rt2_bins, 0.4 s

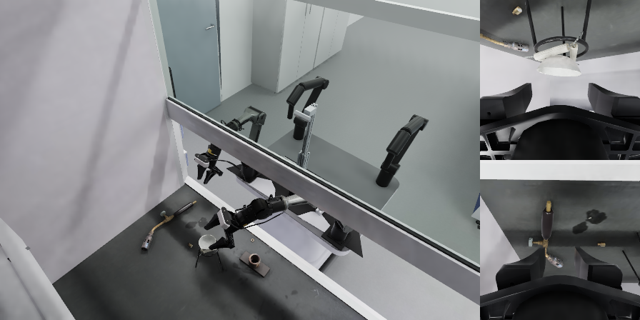R 340 -279 156, 59 3 -81, -5 100 0, 36. L 536 -10 190, 77 -44 -46, 50 86 0, 83. Camera 889 480 1155, -53 -50 -69, -69 73 0

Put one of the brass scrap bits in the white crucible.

0 152 195 114 123 148 182 167 102 159 140 136 142 135 8
